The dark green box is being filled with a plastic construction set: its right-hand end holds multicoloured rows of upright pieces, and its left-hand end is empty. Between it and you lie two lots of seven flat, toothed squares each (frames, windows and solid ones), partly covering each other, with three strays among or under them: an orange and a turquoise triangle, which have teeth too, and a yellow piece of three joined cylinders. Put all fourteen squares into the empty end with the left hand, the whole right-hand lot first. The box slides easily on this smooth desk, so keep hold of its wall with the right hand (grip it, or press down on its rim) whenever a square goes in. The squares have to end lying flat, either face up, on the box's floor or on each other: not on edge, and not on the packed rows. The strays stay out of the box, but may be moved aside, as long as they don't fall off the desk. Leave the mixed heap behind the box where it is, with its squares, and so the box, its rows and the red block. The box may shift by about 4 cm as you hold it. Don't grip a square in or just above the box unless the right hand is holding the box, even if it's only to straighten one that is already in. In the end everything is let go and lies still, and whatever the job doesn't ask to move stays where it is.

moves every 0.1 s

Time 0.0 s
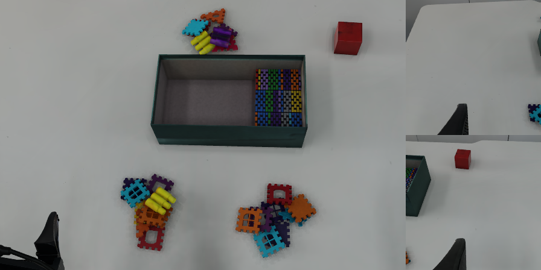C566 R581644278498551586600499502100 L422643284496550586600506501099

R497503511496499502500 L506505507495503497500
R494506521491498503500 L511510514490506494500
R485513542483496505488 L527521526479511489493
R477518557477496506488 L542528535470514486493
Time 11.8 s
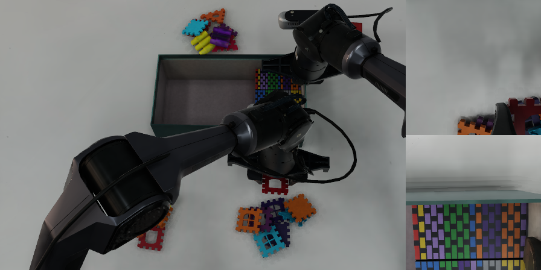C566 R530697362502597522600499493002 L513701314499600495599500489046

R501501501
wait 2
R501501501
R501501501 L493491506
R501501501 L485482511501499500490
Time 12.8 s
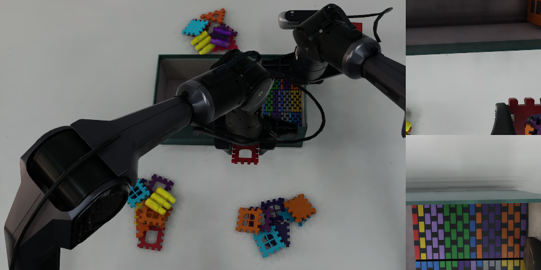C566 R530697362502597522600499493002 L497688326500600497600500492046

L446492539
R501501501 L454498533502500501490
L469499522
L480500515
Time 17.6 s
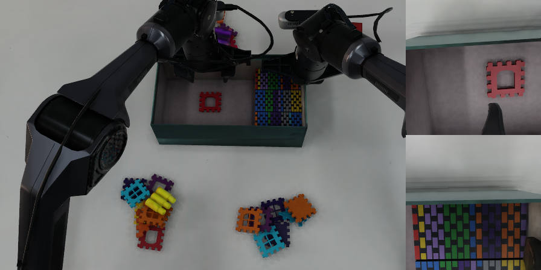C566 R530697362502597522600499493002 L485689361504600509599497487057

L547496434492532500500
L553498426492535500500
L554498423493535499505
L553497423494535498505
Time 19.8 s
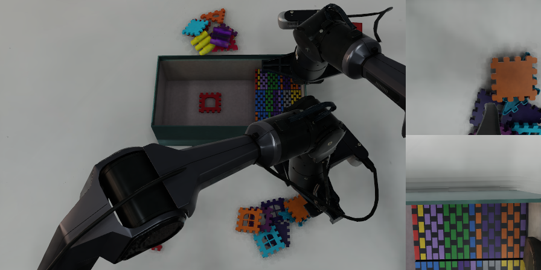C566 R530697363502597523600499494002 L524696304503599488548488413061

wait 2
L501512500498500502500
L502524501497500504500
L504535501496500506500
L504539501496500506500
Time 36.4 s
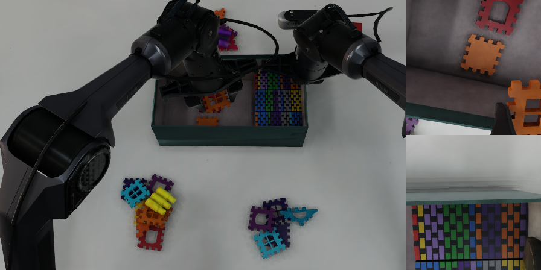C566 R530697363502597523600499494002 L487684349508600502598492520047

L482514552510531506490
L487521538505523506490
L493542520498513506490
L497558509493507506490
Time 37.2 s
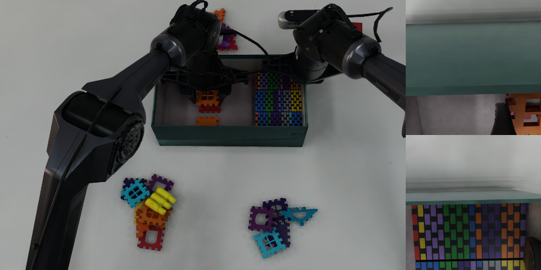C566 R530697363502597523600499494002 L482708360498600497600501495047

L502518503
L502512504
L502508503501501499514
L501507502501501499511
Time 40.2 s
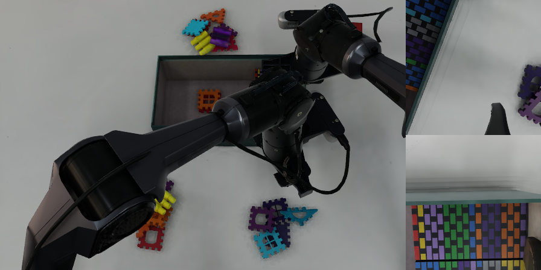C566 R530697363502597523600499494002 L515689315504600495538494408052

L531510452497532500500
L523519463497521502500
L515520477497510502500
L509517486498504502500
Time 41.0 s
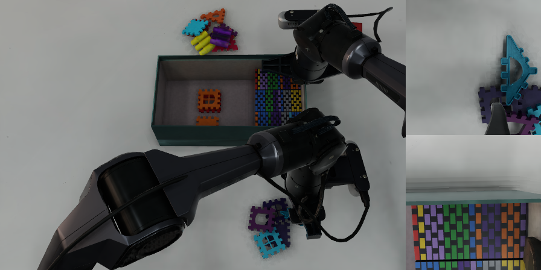C566 R530697363502597523600499494002 L522697301499599490509490401052

L506497498
L506497498
L505497498
L503498498
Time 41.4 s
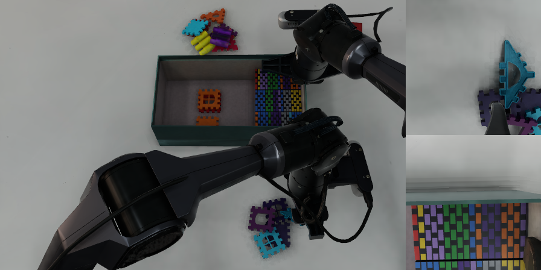C566 R530697363502597523600499494002 L524696300500600490508490401052

hold
hold
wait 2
L496500499499493499500
L492500499498486498500
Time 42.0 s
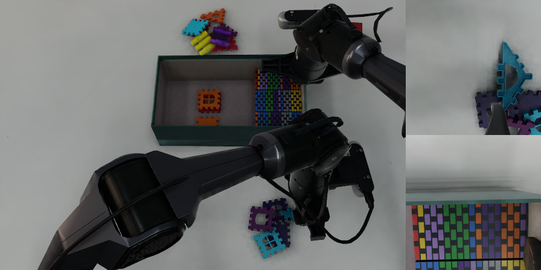C566 R530697363502597523600499494002 L524697299500599489510489401052

L485501499496473497500
L479498500495462495500
L476497502495455494504
L476496503495453494500
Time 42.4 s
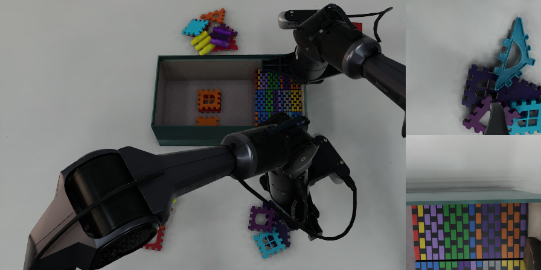C566 R530697363502597523600499494002 L517698298509599486547483413054

L477496502494453494505
L476496502494453494500
L477497502495455494500
L477497502495456494500
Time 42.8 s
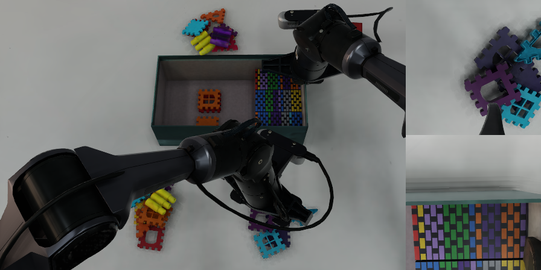C566 R530697363502597523600499494002 L510697298519597487579477443058

L480497502496462494500
L482497503497467495500
L487497503498476496500
L491498503499483498500
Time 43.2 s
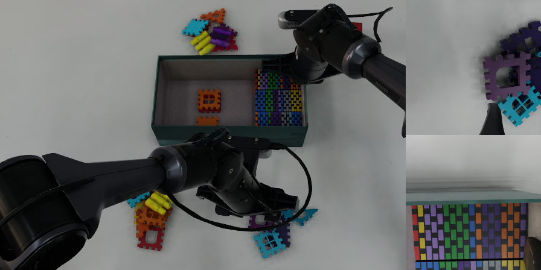C566 R530697363502597523600499494002 L505697297528596492593471478058

L494498503499490499500
L495498503500495499500
L496498502501497499500
L496498502
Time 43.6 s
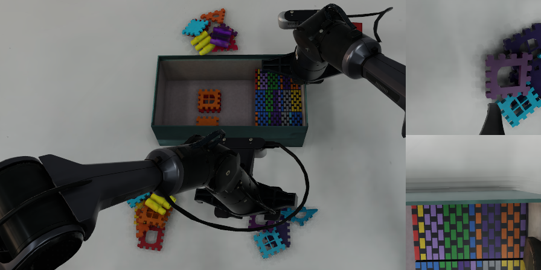C566 R530697363502597523600499494002 L505697297529595493594470483058

L496498502
L496498502
L497498502
L498499501
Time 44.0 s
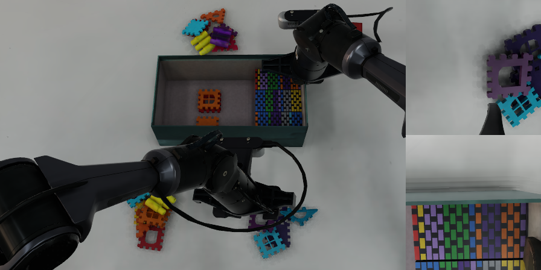C566 R530697363502597523600499494002 L504696297530595494594470484058

hold
hold
hold
hold
L502511501499501506500
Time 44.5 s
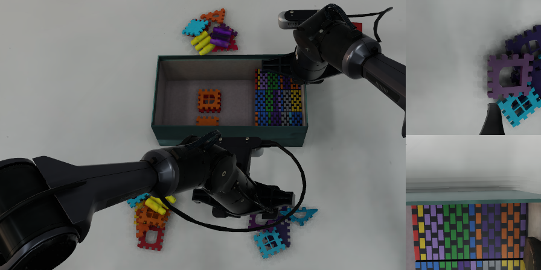C566 R530697363502597523600499494002 L504696298530595494594470484058

L504522501498501511500
L505532501498502514500
L506537498498503515500
L504532496498503511500
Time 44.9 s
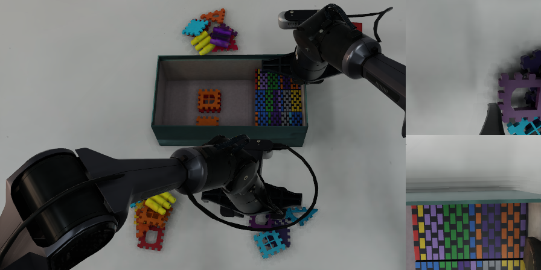C566 R530697363502597523600499494002 L506705299518598494597481485058

L503524496498502506500
L502516496499502503500
L503512497
L504509497
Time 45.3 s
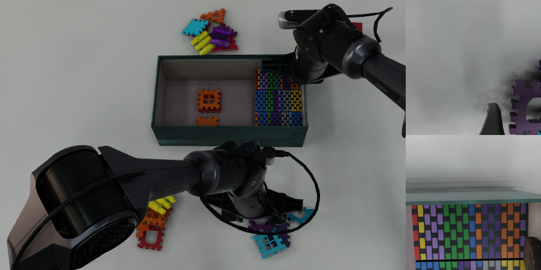C566 R530697363502597523600499494002 L505710298514599493598485485058

L504508498
L504506499
L504505499
L503504498
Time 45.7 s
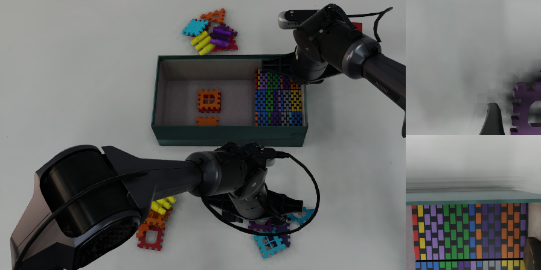C566 R530697363502597523600499494002 L505711298514599493598485485058

L504504499
L504504499
L503503499
L501501499
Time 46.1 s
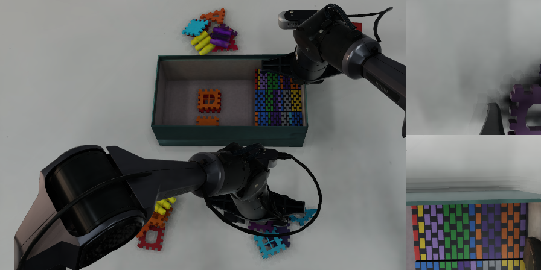C566 R530697363502597523600499494002 L506711298513599492598486484058

hold
hold
hold
L500500500500500500477
L500500500500500500477
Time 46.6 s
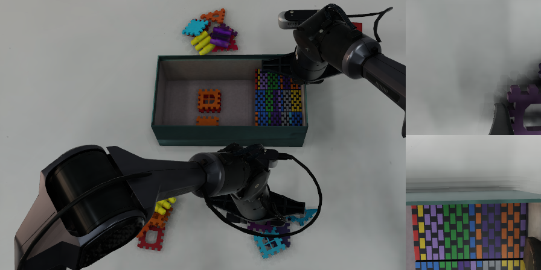C566 R530697363502597523600499494002 L506711298513599492598486484048

L500500500500500500486
L500500500500500500488
L500500500500500500488
L500500500500500500488
L499492500
L498483500
L495471504500499501490
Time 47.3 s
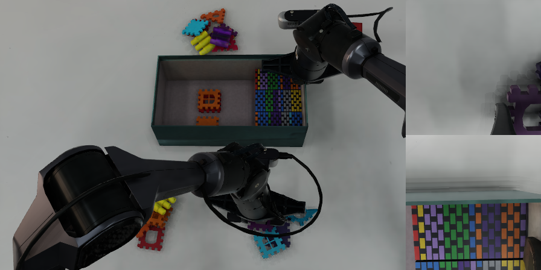C566 R530697363502597523600499494002 L506710298514599493597485483047

L493461508501498502490
L492465510501497503490
L491473510501496503490
L492484507500496503490
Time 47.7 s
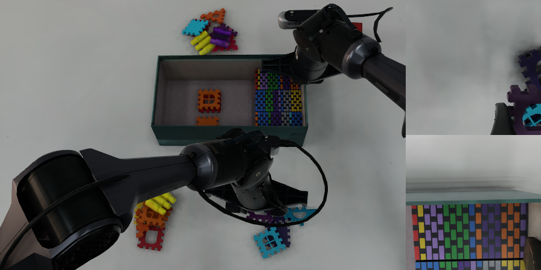C566 R530697363502597523600499494002 L505701300512599494598488483047

L494490504500497502490
L495493503
L496494502
L497494502
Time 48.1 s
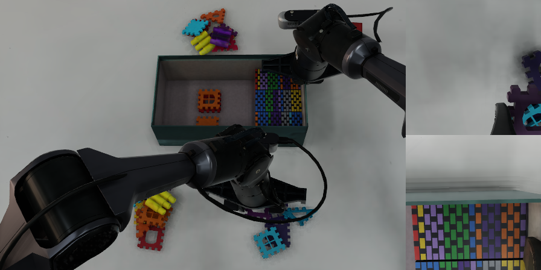C566 R530697363502597523600499494002 L505700301510599494598489484047

L497494502
L497496502
L498498501
hold
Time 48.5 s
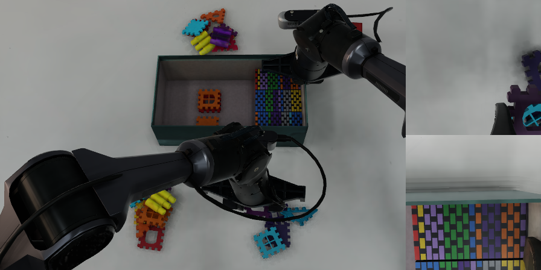C566 R530697363502597523600499494002 L504699301511599495598489485047

hold
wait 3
L494493510
L489487521500499501490
L479474542501498503490
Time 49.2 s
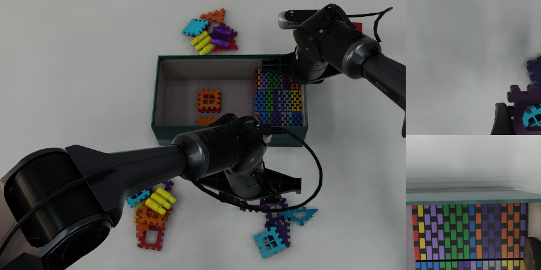C566 R530697363502597523600499494002 L502696305510599494599490488047

L471465558502498504490
L464469570503498505490
L461476576502499506490
L462489573502499506490
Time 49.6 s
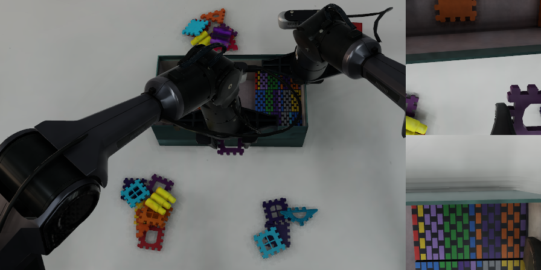C566 R530697363502597523600499494002 L492685330506600499600494492047

L464500568501499506490
L471513552500500505490
L478522540500500505490
L488541521499501503490
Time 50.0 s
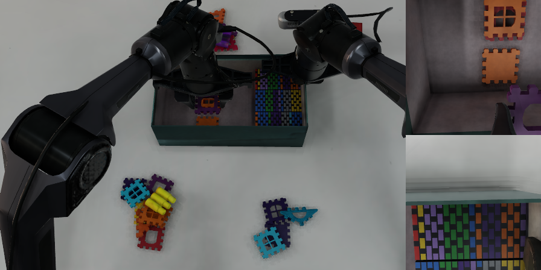C566 R530697363502597523600499494002 L483686347502600501600498495047

L495558508498501502490
L500562500
L501560498
L501545498
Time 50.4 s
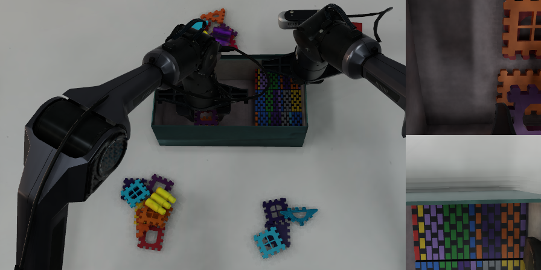C566 R530697363502597523600499494002 L482704348499600499600500495047

L502533500
L502521500
L501515499
L500512498499502501514
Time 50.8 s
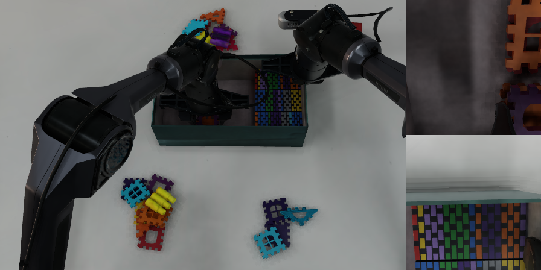C566 R530697363502597523600499494002 L482709348500600499600500495048

L500511497499502501511
L500510497499502501507
L501508498
L501508498
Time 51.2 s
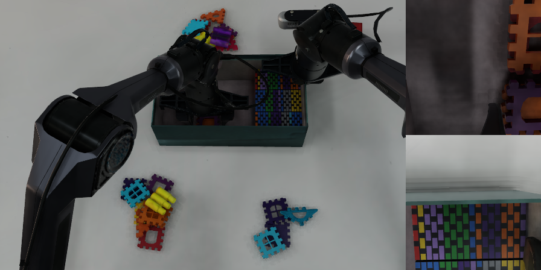C566 R530697363502597523600499494002 L482709348500600499600500495057

L501508498
L501506498
L501504499
L501502499
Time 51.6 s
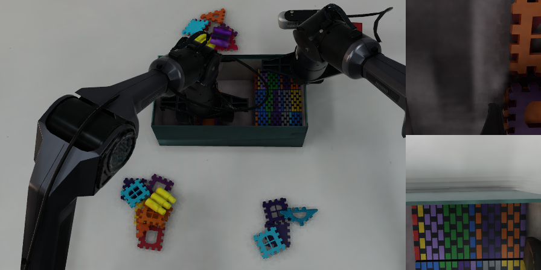C566 R530697363502597523600499494002 L482711348499600499600501494057

L501501499
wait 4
L499487499
L499473499
L499450498
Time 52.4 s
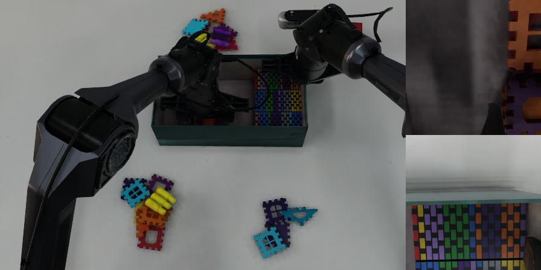C566 R530697363502597523600499494002 L482709347499600498600501493057

L500430499
L506432492502504499500
L510443483502509499500
L520466458501521499500
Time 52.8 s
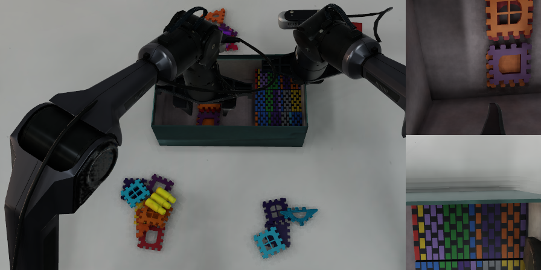C566 R530697363502597523600499494002 L483692346499600500599501490057

L527482438500531500500
L532494423500539501505
L536497421501542500505
L538498422502544498500
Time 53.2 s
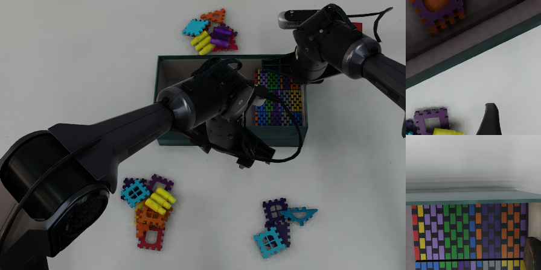C566 R530697363502597523600499494002 L493689318496600497585502447061

L538499422502544498500
L536500428502543497500
L533500434502540498500
L525508451502528498500
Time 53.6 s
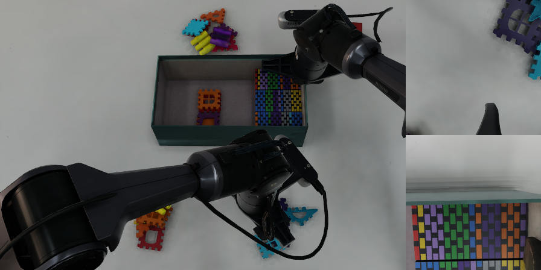C566 R530697363502597523600499494002 L502691296496600499554501416061

L519515464502517498500
L512517481501507498500
L507518490
L503511497
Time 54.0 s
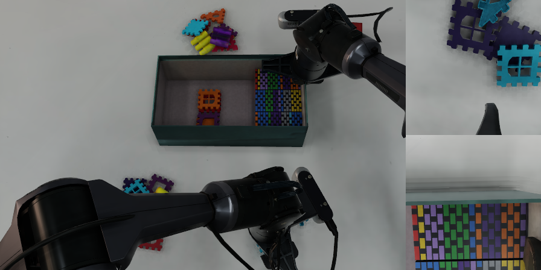C566 R530697363502597523600499494002 L507696287498600501539501408061

L502505499
hold
hold
hold
L501512500
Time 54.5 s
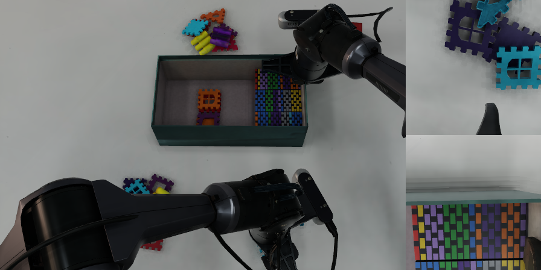C566 R530697363502597523600499494002 L507697287498600501540501408061

L500523500500500500500
L500534500
L500539500499501500500
L500531500
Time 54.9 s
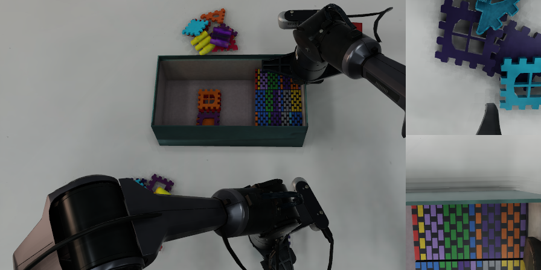C566 R530697363502597523600499494002 L507706286498600500540501408061

L500522501
L501512502
L501508502
L500506502
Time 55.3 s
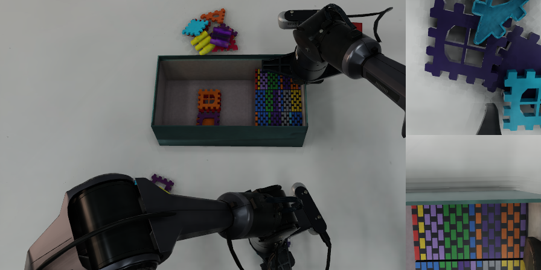C566 R530697363502597523600499494002 L507712286498600500539501408061

L499505502
L499503502
L499502502
L499501502500500500473
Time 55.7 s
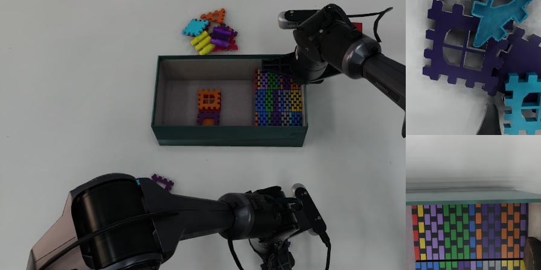C566 R530697363502597523600499494002 L507713286498600500539501408056

L499500502500500500473
L499500502500499500485
L499500502500499500489
L499500501500500500489
L499500501500500500489
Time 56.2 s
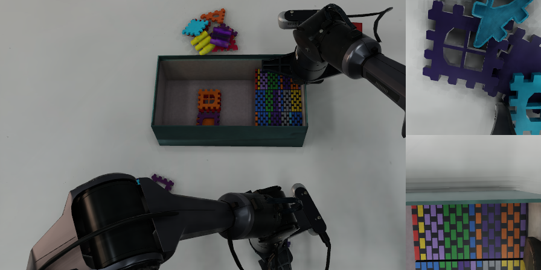C566 R530697363502597523600499494002 L507713286498600500539501408047

L499487501
L498474501
L496465505500488500490
L494460509499477500490
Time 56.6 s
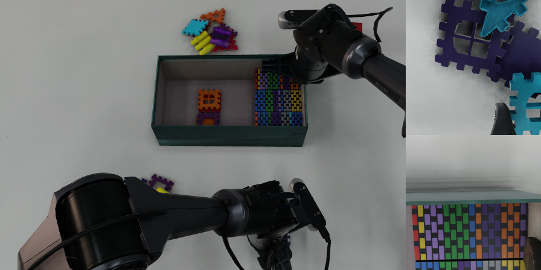C566 R530697363502597523600499494002 L506708287498600500543501410047

L496466510499475499490
L498473509500478499490
L501482505500487499490
L503488501500493499490
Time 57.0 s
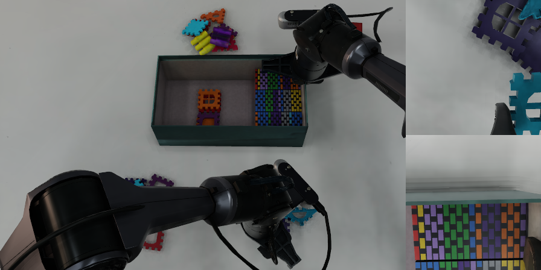C566 R530697363502597523600499494002 L504702290498600500561501421047

L503490501500497498490
L504491501
L504491501
L504492500
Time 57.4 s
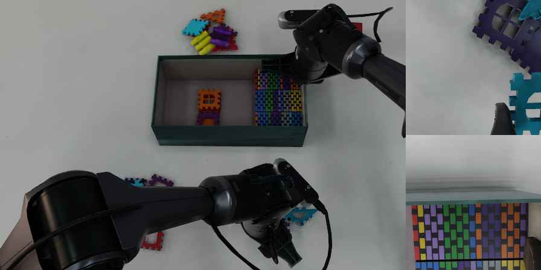C566 R530697363502597523600499494002 L504701290498600500561501421047

L503493500
L502495500
L501498500
hold
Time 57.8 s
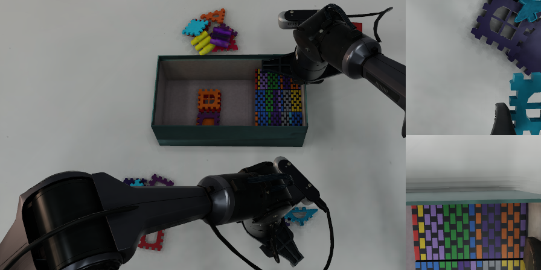C566 R530697363502597523600499494002 L505700290499600500562500422047

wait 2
L497495511500497500490
L493491521500493500490
L485482542500486500490
L479475556500481501490
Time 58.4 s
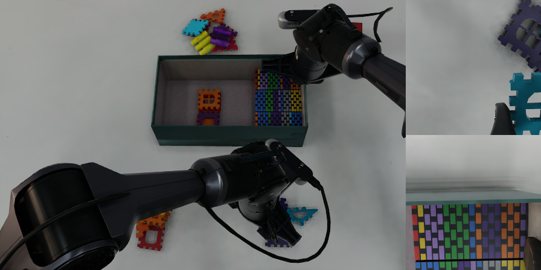C566 R530697363502597523600499494002 L504697296500600500568500427047

L474472567500478501490
L472471571500477501490
L471478573500476500490
L471487573499475501490
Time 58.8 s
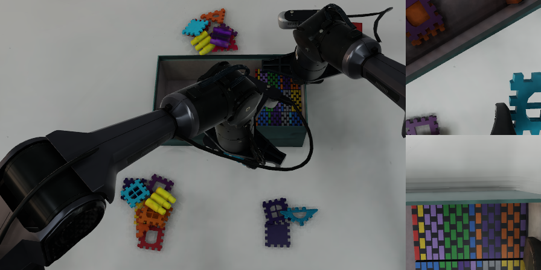C566 R530697363502597523600499494002 L495685324501600502587500451047

L470498573499474500490
L471504572500474499490
L473506567502476498490
L476506562504478497490
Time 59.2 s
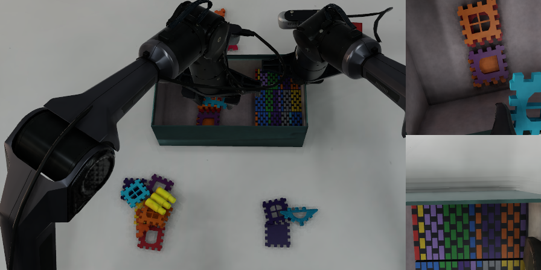C566 R530697363502597523600499494002 L486684349503600505598498479047

L482515548502483498490
L487525536500487499490
L493544519495493502490
L497558508492497504490
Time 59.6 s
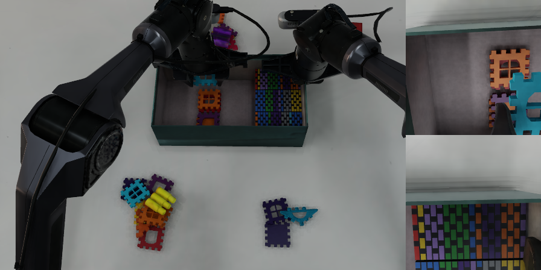C566 R530697363502597523600499494002 L482691360503600506600498493047

L500559501492499504490
L501553499494500503490
L501538500497500502490
L502527503
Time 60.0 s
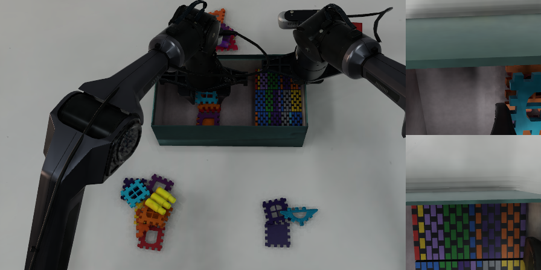C566 R530697363502597523600499494002 L482706359498600498600501494047

L502517503
L502512503
L501509502501500500514
L501508501500501500511
